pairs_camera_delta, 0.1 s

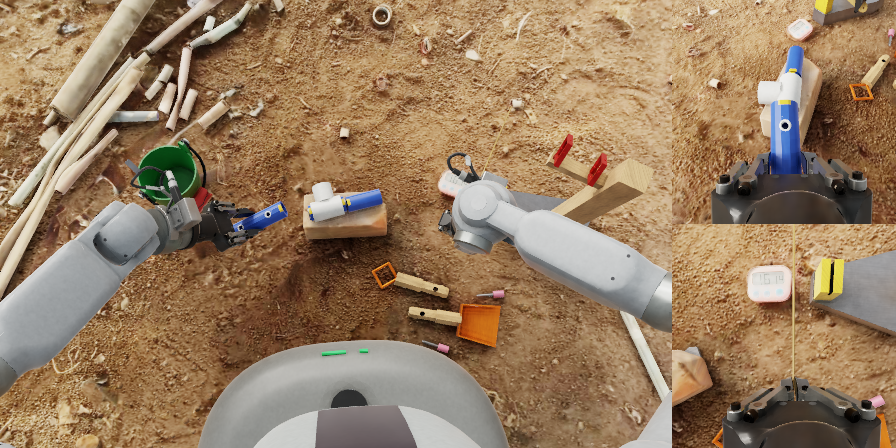R 240 21 1153, 6 12 99, 92 38 -10, 2. L -154 -3 1125, 57 -7 82, 40 89 -21, 32. Camera 1255, 0 -26 -97

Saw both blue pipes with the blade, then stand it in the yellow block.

R: position x=+25 y=+8 z=+9 rotation rx=-1.0 ry=+0.6 rz=+3.5 grip=-2 | L: position x=+0 y=-1 z=-5 rotation rx=-2.3 ry=+2.4 rz=-1.8 grip=-32
